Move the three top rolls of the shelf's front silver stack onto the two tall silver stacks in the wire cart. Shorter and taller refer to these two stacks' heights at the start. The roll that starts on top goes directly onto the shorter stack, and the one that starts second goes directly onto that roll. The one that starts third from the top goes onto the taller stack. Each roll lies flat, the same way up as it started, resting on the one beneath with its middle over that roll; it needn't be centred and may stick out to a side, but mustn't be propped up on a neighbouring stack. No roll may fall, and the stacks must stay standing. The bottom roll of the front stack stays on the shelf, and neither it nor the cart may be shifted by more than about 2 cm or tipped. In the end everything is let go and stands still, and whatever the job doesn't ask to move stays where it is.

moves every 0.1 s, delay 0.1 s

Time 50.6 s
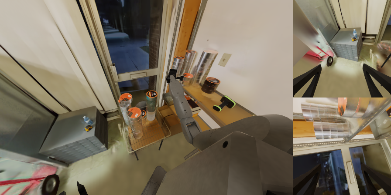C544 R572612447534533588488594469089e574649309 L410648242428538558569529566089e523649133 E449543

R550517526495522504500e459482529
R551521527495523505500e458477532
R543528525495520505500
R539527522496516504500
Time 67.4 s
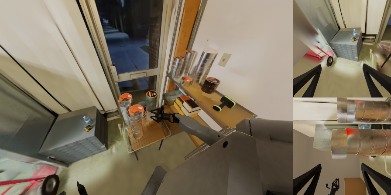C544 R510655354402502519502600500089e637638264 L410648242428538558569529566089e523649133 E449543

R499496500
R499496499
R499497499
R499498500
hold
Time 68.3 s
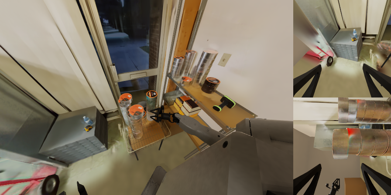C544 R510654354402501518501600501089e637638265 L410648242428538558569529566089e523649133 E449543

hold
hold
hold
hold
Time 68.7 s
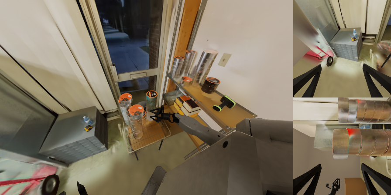C544 R510654354402501519501600501089e636638265 L410648242428538558569529566089e523649133 E449543

hold
hold
hold
hold
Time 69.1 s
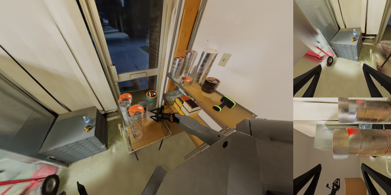C544 R510654354402501519501600501089e636638265 L410648242428538558569529566089e523649133 E449543

done
